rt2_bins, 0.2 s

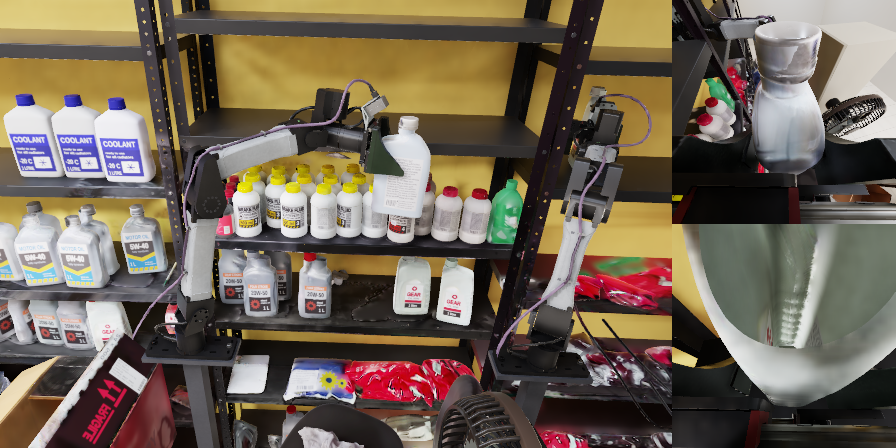R 564 -645 555, 98 -21 -7, -21 -98 -1, 86. L 179 -66 619, -25 -96 -9, -97 25 1, 62. Camera -806 45 986, 88 3 -47, 4 -100 2

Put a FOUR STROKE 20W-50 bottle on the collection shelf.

0 106 135 128 129 128 128 0 128 128 128 128 128 128 186
